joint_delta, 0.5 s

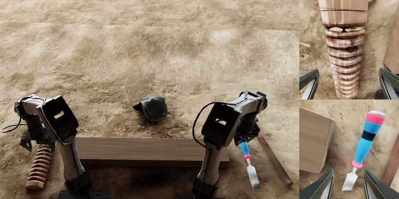R joints -35 94 75 -67 -3 -57, 255 -402 115, 8 0 -100, 37 -93 3, 48. L joints 47 96 69 -66 0 46, 192 438 81, -3 -4 -100, 3 -100 4, 95. Camera -841 -82 1266, 76 5 -65, 6 -100 0

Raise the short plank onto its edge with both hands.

R643322346546481384524 L497483528478501500501
